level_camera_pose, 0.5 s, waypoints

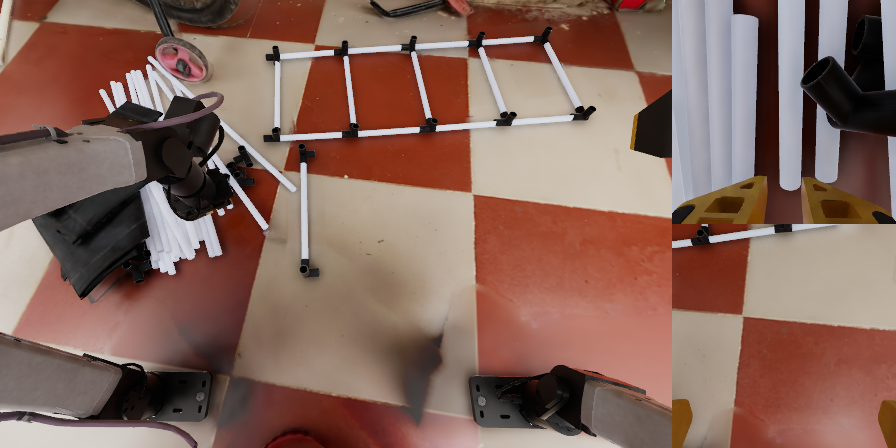R 363 252 201, 3 88 47, 100 0 -5, 94. L -251 525 264, -10 98 17, 89 1 46, 16. Camera 558, -2 92 39, 100 2 0
R591563300503588547600500495094 L437631316490598517589501546016

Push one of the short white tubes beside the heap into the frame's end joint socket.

L438636316489599513589504546017
